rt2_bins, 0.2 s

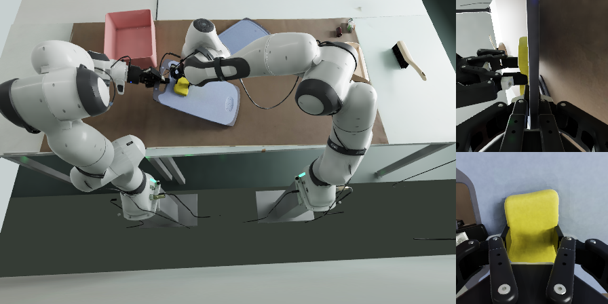R 397 187 127, 5 36 -93, -20 -91 -36, 51. L 407 256 139, 3 -92 -40, 7 40 -92, 8. Camera -289 23 1041, 36 -2 -93, -4 -100 1

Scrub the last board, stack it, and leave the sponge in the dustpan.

0 117 99 123 127 130 130 222 128 129 128 128 128 128 254
